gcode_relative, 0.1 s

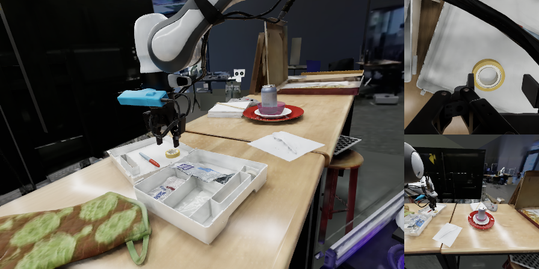R 522 380 48, 2 1 -100, 86 51 2, 60. Camera -55 579 286, 82 -46 -35, -52 -85 -10

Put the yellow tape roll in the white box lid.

G91 G1 X-3.0 Y-2.4 Z8.2
